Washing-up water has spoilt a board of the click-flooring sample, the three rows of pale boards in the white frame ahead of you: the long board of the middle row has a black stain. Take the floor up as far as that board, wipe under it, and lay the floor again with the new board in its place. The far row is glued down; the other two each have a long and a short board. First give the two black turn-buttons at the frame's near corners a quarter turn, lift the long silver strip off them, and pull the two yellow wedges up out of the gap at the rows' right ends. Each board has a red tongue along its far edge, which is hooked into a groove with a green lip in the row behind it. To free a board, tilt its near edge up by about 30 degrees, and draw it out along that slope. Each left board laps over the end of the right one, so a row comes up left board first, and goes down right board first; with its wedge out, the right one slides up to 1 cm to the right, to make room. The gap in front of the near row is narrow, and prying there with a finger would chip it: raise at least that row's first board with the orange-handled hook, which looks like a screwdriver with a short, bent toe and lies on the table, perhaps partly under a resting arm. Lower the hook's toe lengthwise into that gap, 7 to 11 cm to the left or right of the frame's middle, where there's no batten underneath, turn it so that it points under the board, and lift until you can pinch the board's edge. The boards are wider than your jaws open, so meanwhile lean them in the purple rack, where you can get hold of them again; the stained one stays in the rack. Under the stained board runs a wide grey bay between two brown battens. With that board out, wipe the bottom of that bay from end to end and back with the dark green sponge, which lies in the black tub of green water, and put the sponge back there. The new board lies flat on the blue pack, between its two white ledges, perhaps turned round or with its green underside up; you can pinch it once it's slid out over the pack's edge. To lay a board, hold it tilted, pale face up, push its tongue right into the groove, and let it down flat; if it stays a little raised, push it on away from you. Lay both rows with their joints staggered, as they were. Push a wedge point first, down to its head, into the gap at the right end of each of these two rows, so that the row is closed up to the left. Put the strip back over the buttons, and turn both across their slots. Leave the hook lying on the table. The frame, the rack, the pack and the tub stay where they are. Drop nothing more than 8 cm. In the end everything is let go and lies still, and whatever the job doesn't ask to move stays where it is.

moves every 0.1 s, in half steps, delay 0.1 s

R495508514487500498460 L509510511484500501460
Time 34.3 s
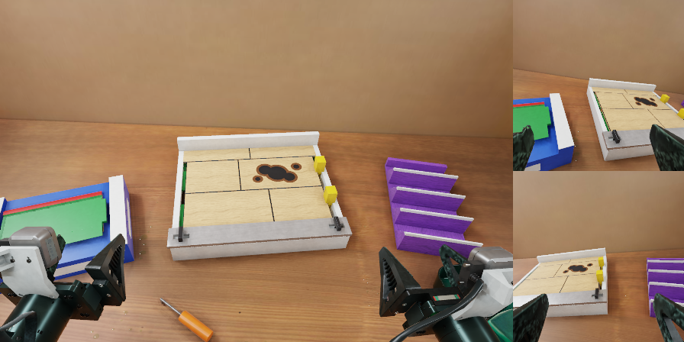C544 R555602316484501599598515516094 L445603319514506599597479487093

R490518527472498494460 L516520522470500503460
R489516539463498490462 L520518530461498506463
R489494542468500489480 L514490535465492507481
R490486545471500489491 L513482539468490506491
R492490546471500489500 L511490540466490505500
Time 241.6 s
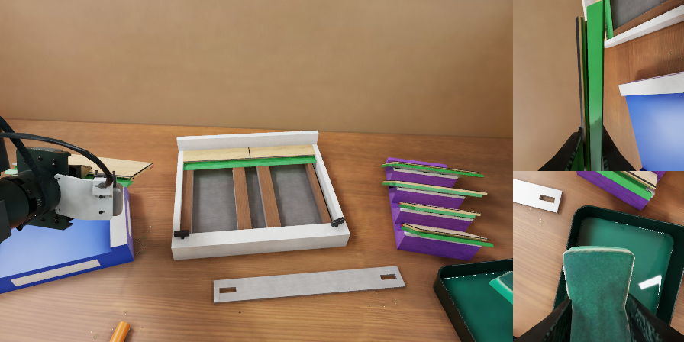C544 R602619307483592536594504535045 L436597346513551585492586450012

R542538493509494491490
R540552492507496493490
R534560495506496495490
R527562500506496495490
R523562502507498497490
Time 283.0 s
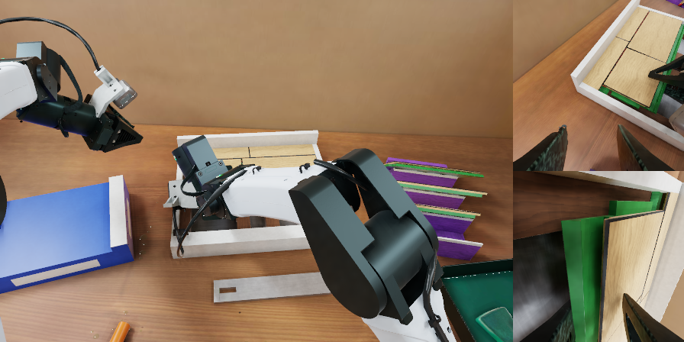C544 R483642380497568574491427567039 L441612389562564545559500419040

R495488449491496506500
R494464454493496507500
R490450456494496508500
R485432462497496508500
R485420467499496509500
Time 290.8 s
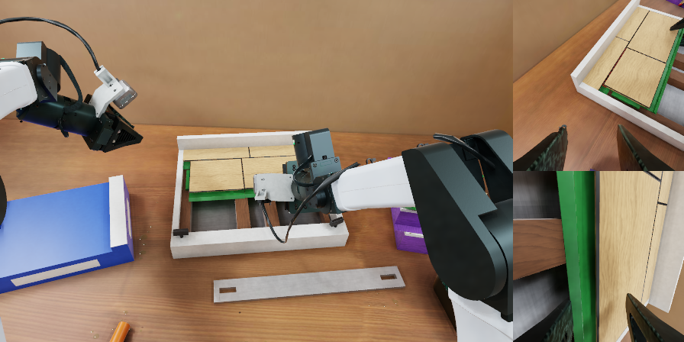C544 R522640383484568571493427568045 L441612389562564545559500419041

R493460517530502502500
R492450521536502501500
R494440525540502502500
R497438525546504501500
R499446522546504501500
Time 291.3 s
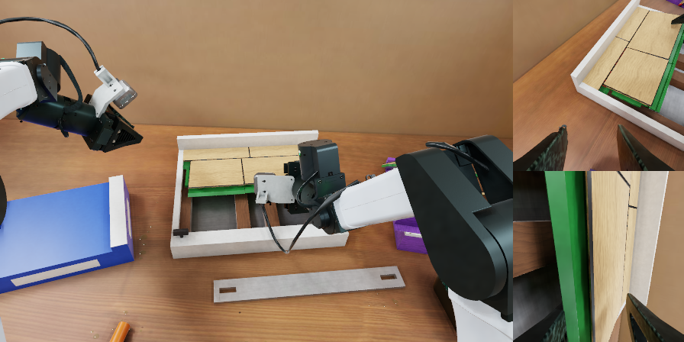C544 R521635386481550585496413550046 L441612389562564545559500419041

R501474508527504497500
R500504500508504496500
R500518497499504494500
R498514499
R497514500
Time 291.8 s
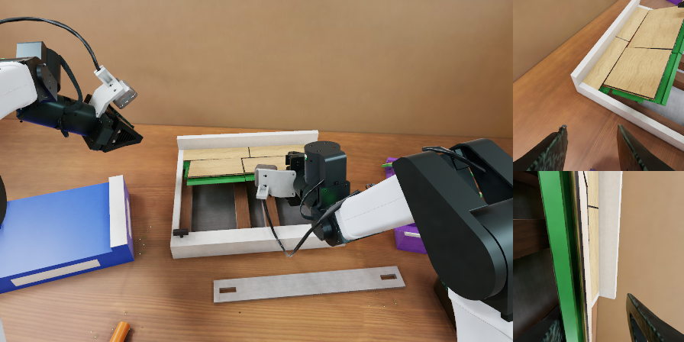C544 R521629388480535592497406535046 L441612389562564545559500419041

R497514500
R497512500
R499504502
hold
R499496502
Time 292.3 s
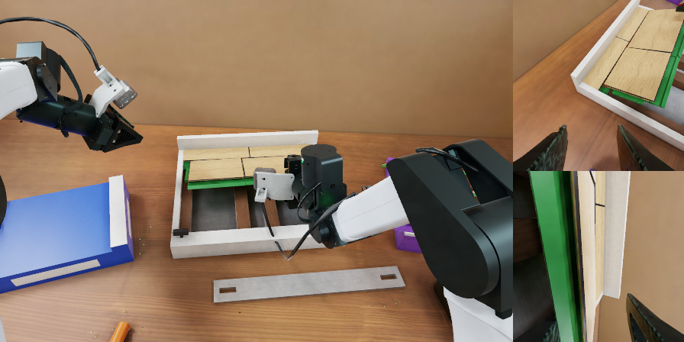C544 R521631388482536592496407536046 L441612389562564545559500419041

hold
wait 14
R498506499502500501460
R498512496502500501460
R499522492500500500483
R500526490497500500493
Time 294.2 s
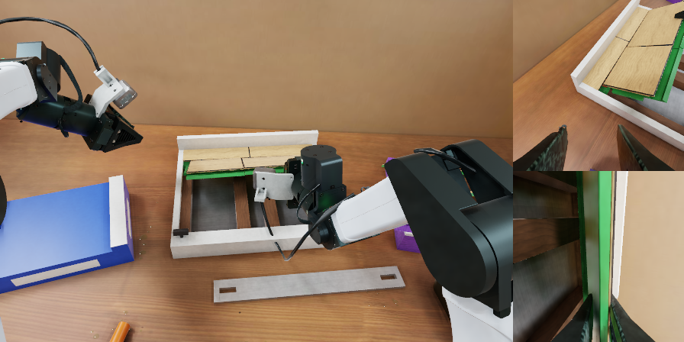C544 R521630388483534592496406534014 L441612389562564545559500419041

R500528490497500500493
R499522492497500500493
R498514496
R498506499
R498506499
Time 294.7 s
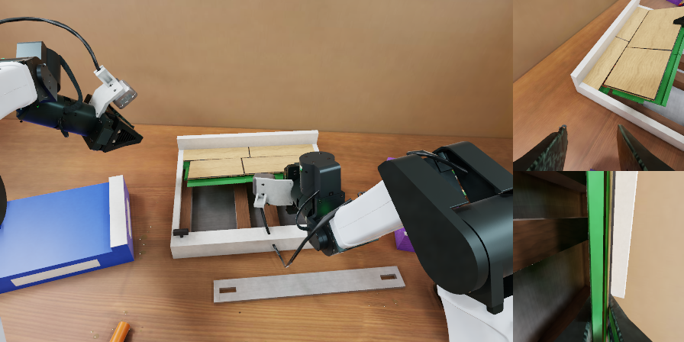C544 R521633387483535592496406535012 L441612389562564545559500419041

R495506496
R492506497
R490504497
R485504497
R482504497
R480502498
R480502498
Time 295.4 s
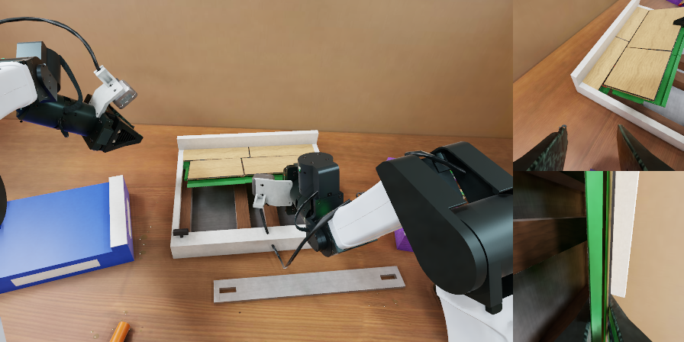C544 R521634387484535592496407535012 L441612389562564545559500419041

R481502499
R481502499
R481502499
R481502499
R481502499
R481502499
R480502498
R481500496
R482500494
R481500491
R483498490
R483500490
R483500490
R483500490
R483500490
R483500490
R483500490
R483500490
R483500490
R483500490
R483500490
R481498489
R481498486
R479498485
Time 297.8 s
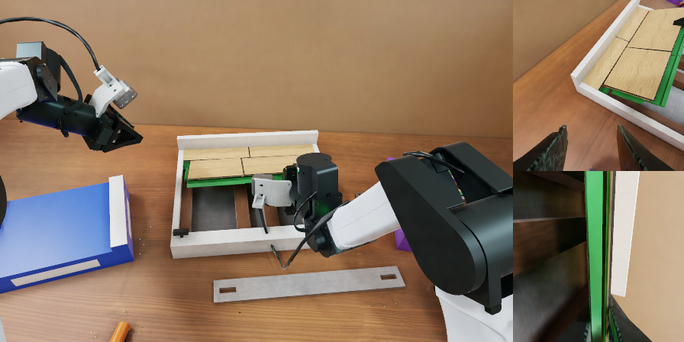C544 R521634386485535592496406535012 L441612389562564545559500419041

R479496485499494504490
R480496483498494503490
R479496482498494503490
R479496482499494504490
R480496483499494504490
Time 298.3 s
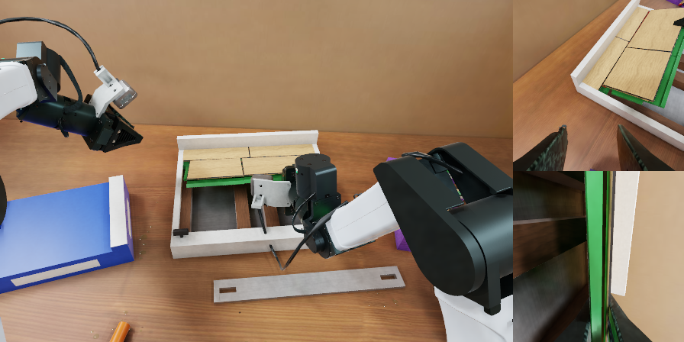C544 R521634386486535593496406535012 L441612389562564545559500419041

R480496483498494503490
R489496485
R494496488
R494496488
R494496488
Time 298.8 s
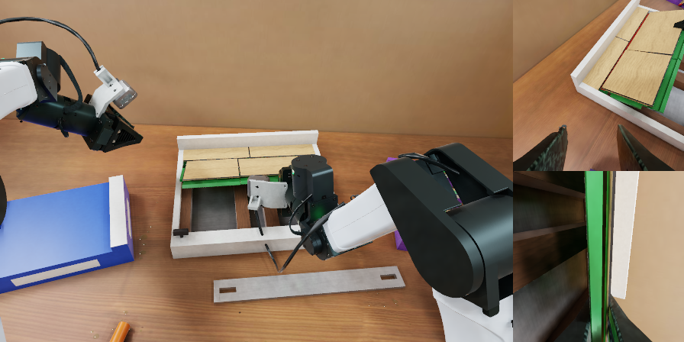C544 R519634385485535592497406535012 L441612389562564545559500419041

R494496491
R494496495
R492498497
R494498498
R494498498
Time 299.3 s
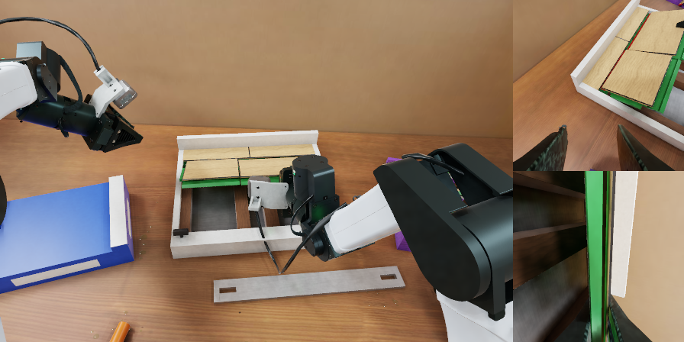C544 R519633384485536592497407535012 L441612389562564545559500419041

R494498498
R494500498
R494500498
R494500498
R494500498
R496500499
R494500498
R494500498
R496500499
R496500499
R496500499
R496500499
R496500499
R496500499
R496500499
R496504499
R496508499
R496508499
R496508499
R496504502496498499490
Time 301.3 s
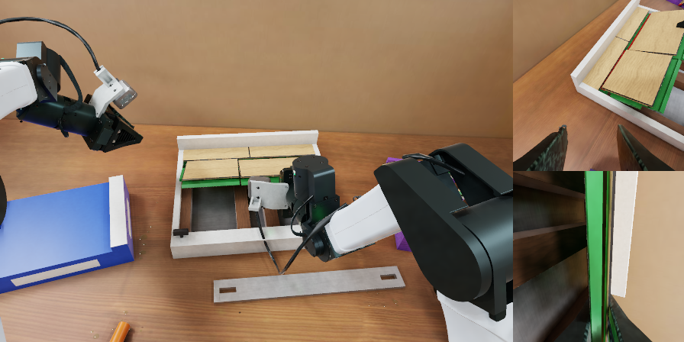C544 R519633384485536592497407536012 L441612389562564545559500419041

R499500504494500498490
R500500510494500498490
R500500517494500498490
R502500521
R502500524
R502502521
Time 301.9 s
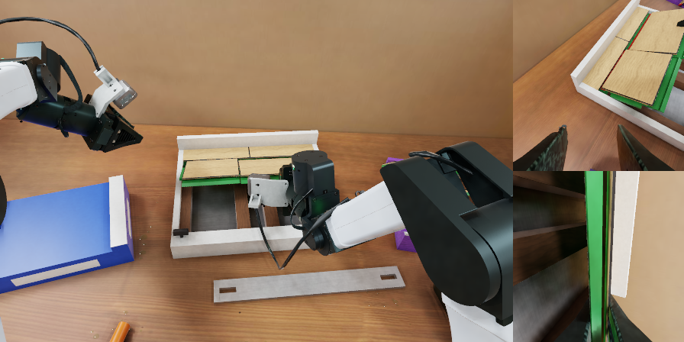C544 R519633384485539591496408539012 L441612389562564545559500419041

R503502520
R503502517
R503502517
R503502517
R503504517
R504504515
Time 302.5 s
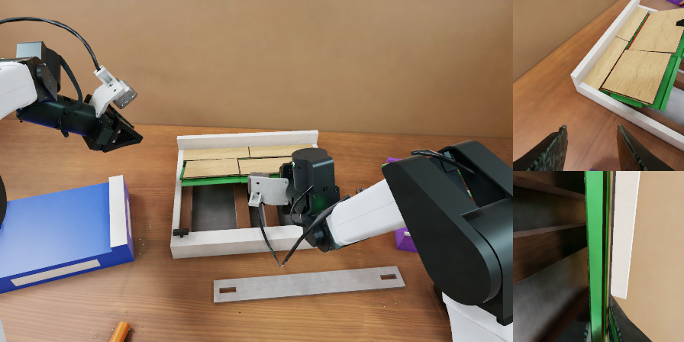C544 R519632385484540590496408540012 L441612389562564545559500419041

R502504514
R503502510
R503500507
R504500505
R504500505
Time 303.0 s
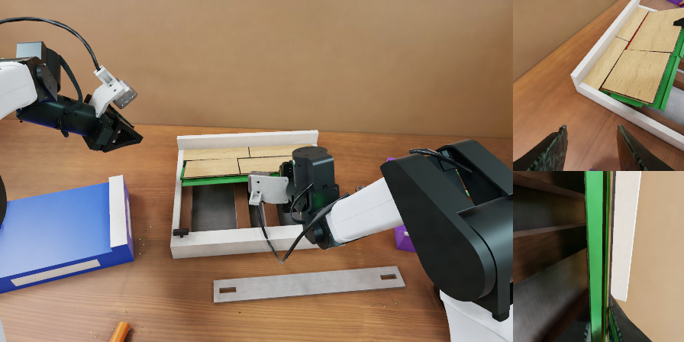C544 R519633386484540590496408540012 L441612389562564545559500419041

R503500502
R503500502
R503500502
R505502504
R505502506503502500490
R506502505
R506502505
R506504502500502500529
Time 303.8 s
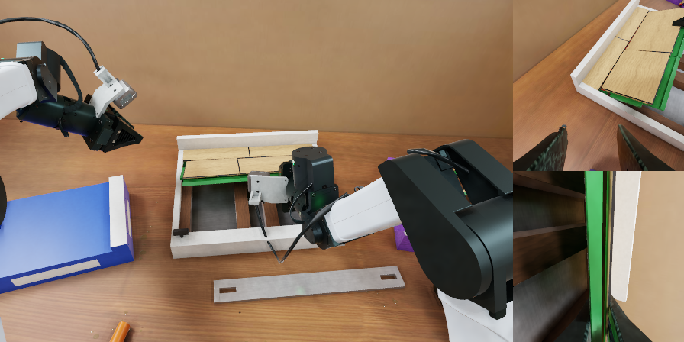C544 R519633387484540590496408539012 L441612389562564545559500419041

R506506499497502500529
R510512497484502498520
R517518493474506496500
R521518491472508494500
R525510493475512497500
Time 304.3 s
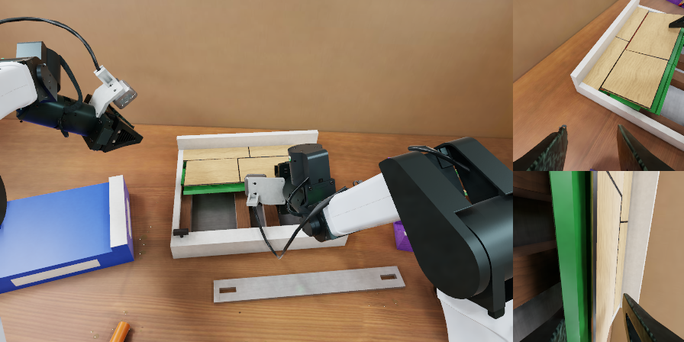C544 R516636386480547586493412547039 L441612389562564545559500419041

R528506496476512495500
R530508497476512495500
R532510496478512496500
R534516497478514496500
R536514499486514495500
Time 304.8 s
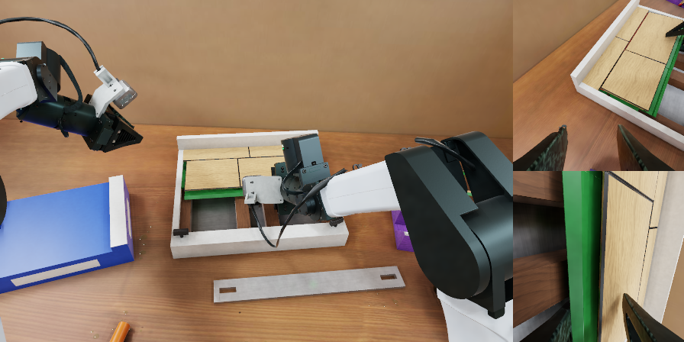C544 R515641384480565573491424565039 L441612389562564545559500419041

R536512501494514495500
R538512488495514494500
R539510477492512494500
R541506468492512494500
R541500458493512493500
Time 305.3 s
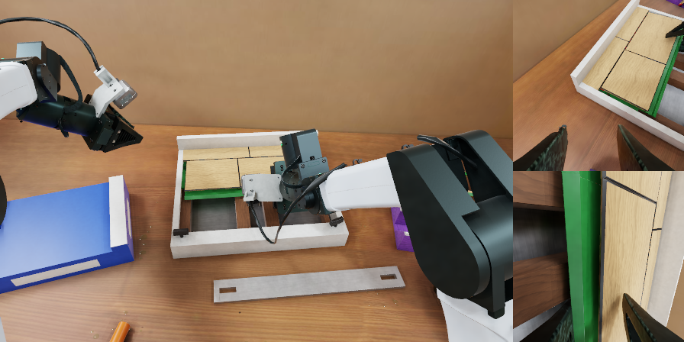C544 R515641383480567571491426567039 L441612389562564545559500419041

R539482459493512493500
R537464465496512492500
R537450473497514493500
R539446477500514493500
R539460481500514493500
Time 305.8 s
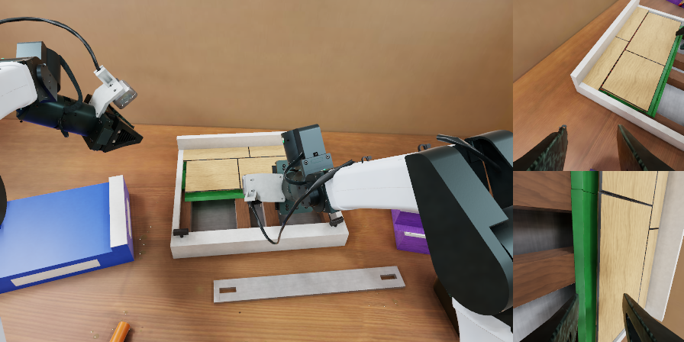C544 R515637379480570569491429570039 L441612389562564545559500419041

R537476487500514493500
R538492488499514492500
R537496490499514492500
R537496490499514492500
R537496490499514492500
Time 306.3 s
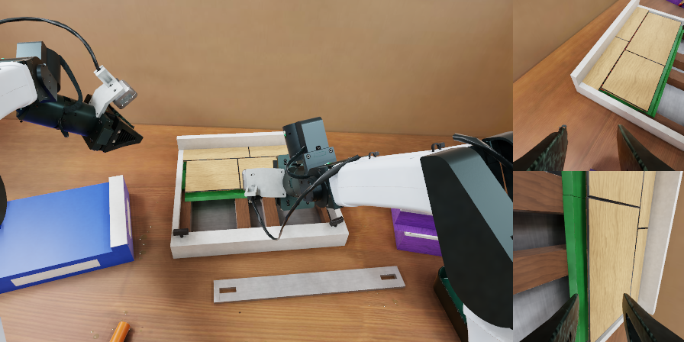C544 R515633378480569569492428569039 L441612389562564545559500419041

R535496493500512493500
R530500492500510493500
R524508495497508493500
R515510496498504496500
R508506499
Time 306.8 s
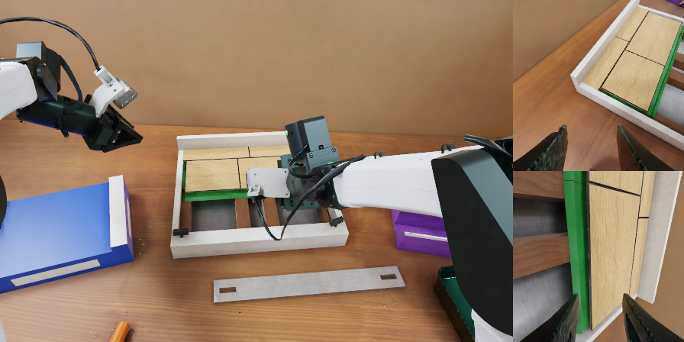C544 R518632376485570570492429570039 L441612389562564545559500419041

R503504500
hold
R499496504
R499496504
R500498503
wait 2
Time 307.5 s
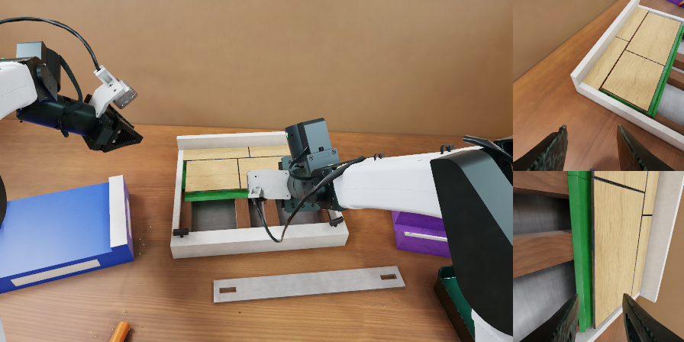C544 R519632376485570570492429570039 L441612389562564545559500419041

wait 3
R524484505497506498507
R547468510494512495507
R571444517492520494500
R578416532498524496500
R579412535500524497500
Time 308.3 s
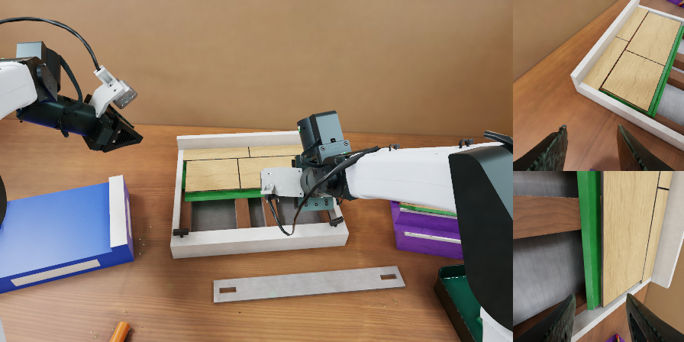C544 R528631375492577564495436576046 L441612389562564545559500419041

R578424529498526496500
R564444521498522496500
R564452517498522496500
R571452515496524495500
R568456515496522495500
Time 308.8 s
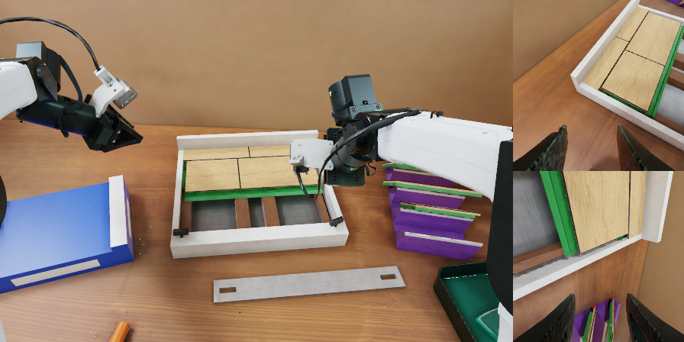C544 R543621378504580559503441580046 L441612389562564545559500419041

R572456513496524495500
R574464507492524494500
R575472505492524494500
R580478506492526494500
R582488500487526493500
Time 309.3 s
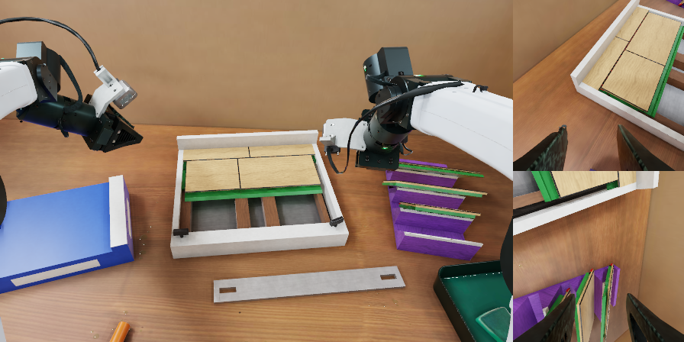C544 R559613378515583553513445582046 L441612389562564545559500419041

R582494500487526493500
R584502497485526494500
R585506492483528493500
R578508495485526494500
R577508492485526494500
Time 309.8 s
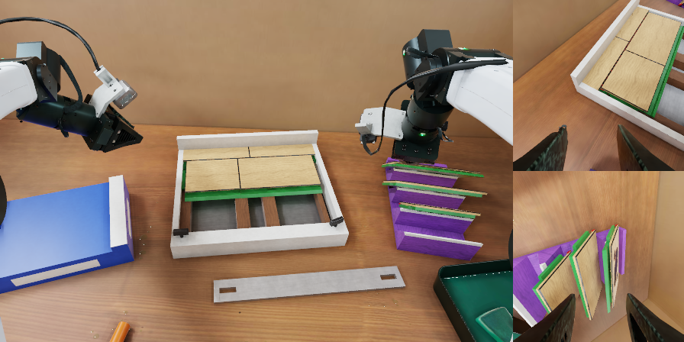C544 R576608374526587543525452584046 L441612389562564545559500419041

R581510484485526494500
R578510485485524494500
R579512480485524494500
R578514478482524494500
R572516478482524494500
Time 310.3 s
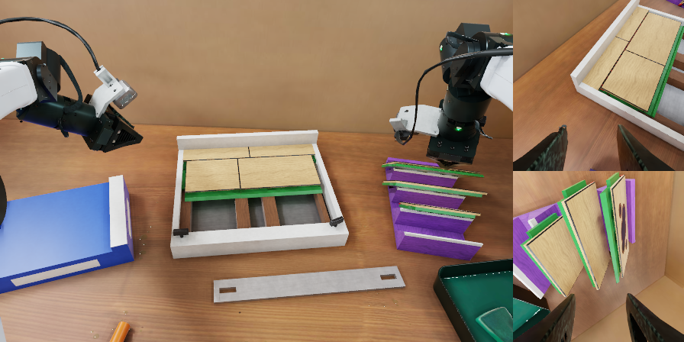C544 R592606369533589530537458583046 L441612389562564545559500419041

R575518475482524494500
R576520471482526494500
R571522470484524495500
R573524467484524495500
R573526461481524496500
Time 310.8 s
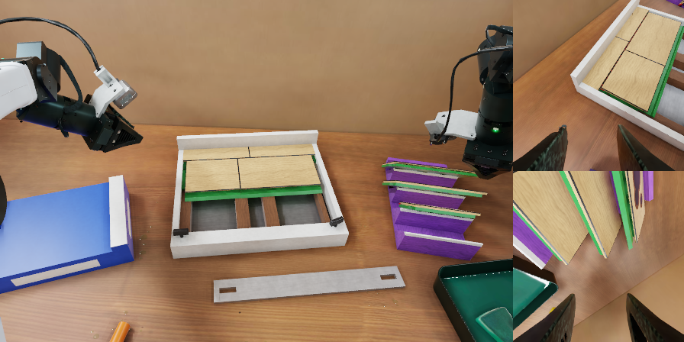C544 R607606362539591516549465580046 L441612389562564545559500419041

R569526463481522496500
R568528461482524494500
R568530458479524495500
R563530457481522496500
R565534455481522496500
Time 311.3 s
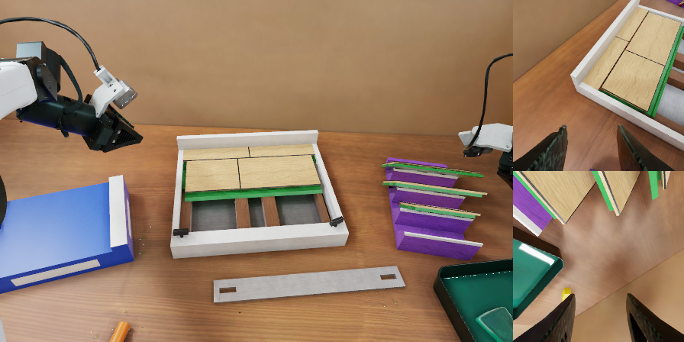C544 R619608353541591502559472576046 L441612389562564545559500419041

R563536447480522498500
R559538449477522498500
R560540445477522498500
R558542443477522498500
R555542441478522499500
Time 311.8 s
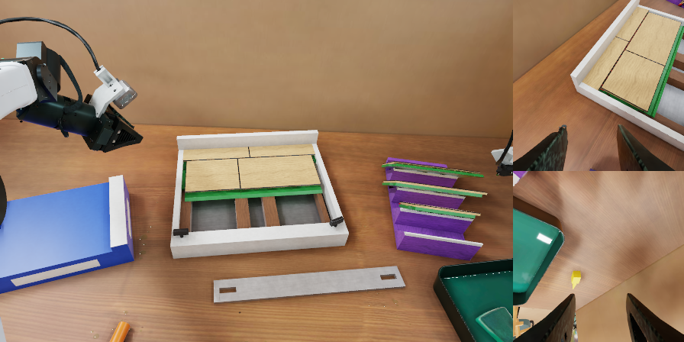C544 R632612341540590485571480568046 L441612389562564545559500419041

R553546437476522500500
R551554433474522501500
R544554436474520501500
R542560432473520503500
R537566428472520504500
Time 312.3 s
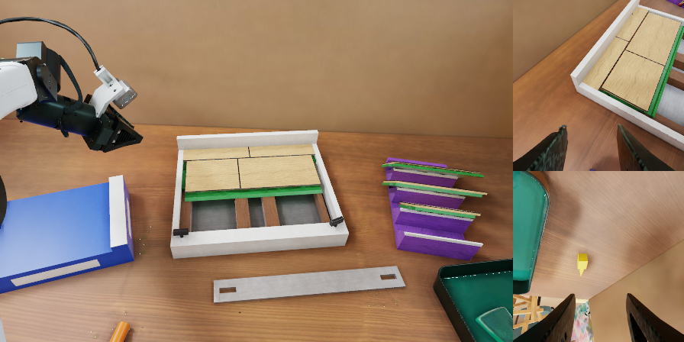C544 R642616330538589473579484559046 L441612389562564545559500419041

R534566433474518506500
R532570432474518506500
R530570435476516505500
R523566445478514504500
R520562452479512505500
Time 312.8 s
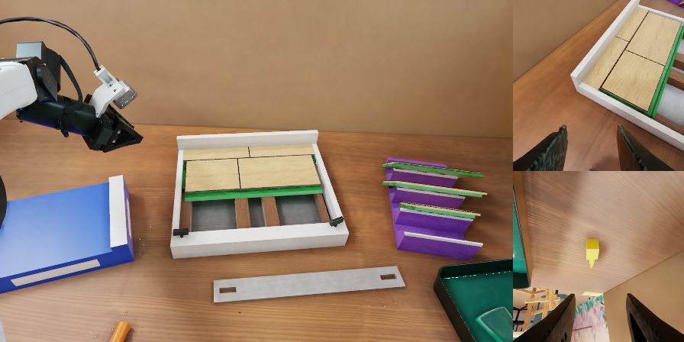C544 R650624316531586459587492549046 L441612389562564545559500419041

R514558461482510504500
R512556467482508504500
R508552469484506505500
R507548473485506504500
R506546475485504504500
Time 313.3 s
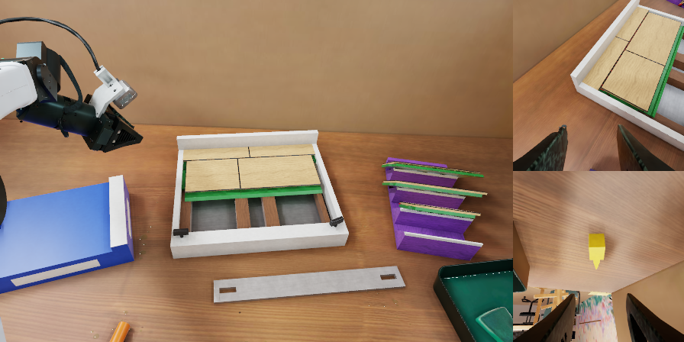C544 R653630310527584453590496544046 L441612389562564545559500419041

R505544476485504504500
R504544478485504504500
R504542478486504505500
R504542478488504503500
R503538482488502503500
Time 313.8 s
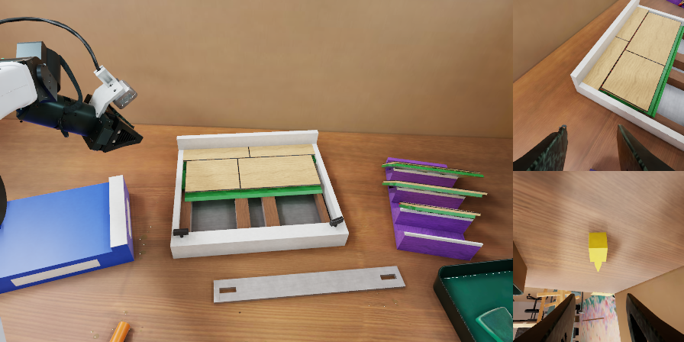C544 R654633307526583450591497542046 L441612389562564545559500419041

R499534487488502503500
R497530490489500505500
R499530492489500505500
R499530492489500505500
R499530492490500503500
R499524494492500501500
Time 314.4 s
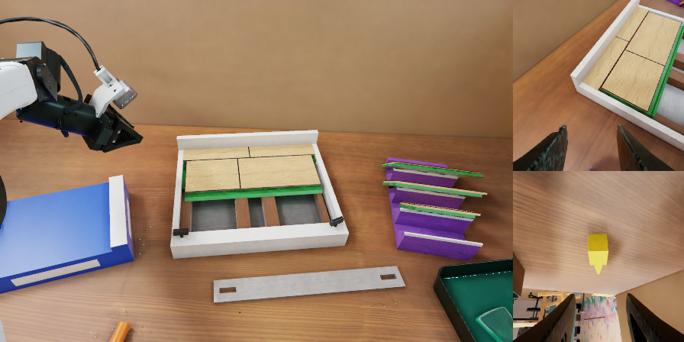C544 R655635306525582449591498541046 L441612389562564545559500419041

R499510494
R500504497
hold
hold
hold
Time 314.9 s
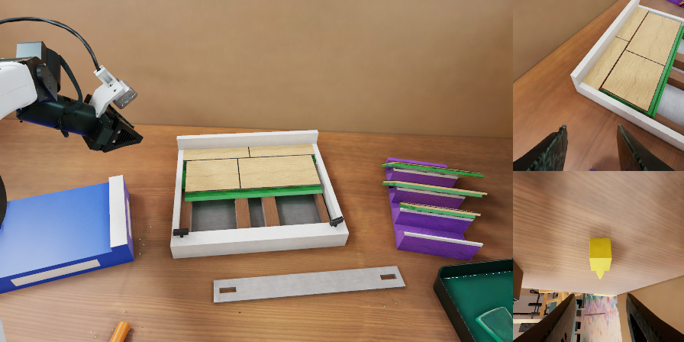C544 R655637305525581446591499541046 L441612389562564545559500419041

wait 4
R500516503
R500530503
R499528502
R497526498
R500522500
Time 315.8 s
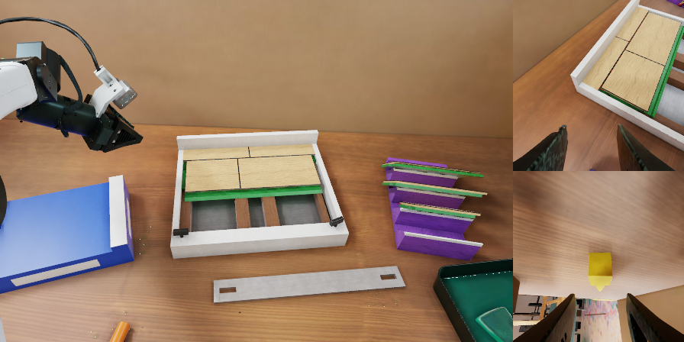C544 R655641305525580446591499541046 L441612389562564545559500419041

R500516500
R497516500
R499516502
R500516500
R498516499
